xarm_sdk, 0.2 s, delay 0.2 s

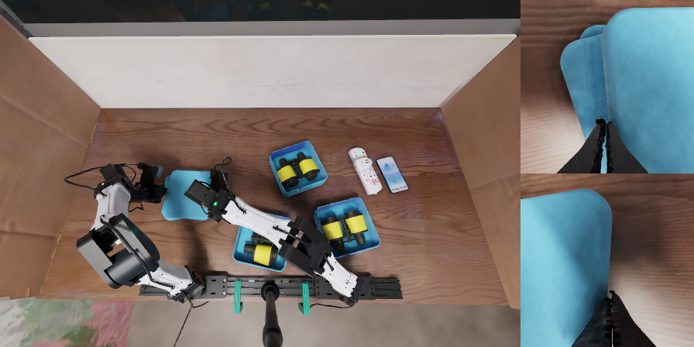R 315 203 79, 45 23 -86, 1 -97 -25, 0. L 331 403 69, 36 -26 -90, -19 -96 21, 0. Camera 65 28 898, 38 1 -93, 0 -100 -1
right.set_servo_cartesian([314.5, 203.0, 79.0, -163.6, -25.9, -6.9])
right.set_gripper_position(0)
left.set_servo_cartesian([331.4, 403.1, 68.5, 167.0, -23.0, -5.8])
left.set_gripper_position(0)

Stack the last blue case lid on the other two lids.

right.set_servo_cartesian([306.8, 239.4, 77.4, -158.4, -23.9, -5.1])
left.set_servo_cartesian([341.0, 394.8, 64.4, 161.7, -25.0, -5.6])
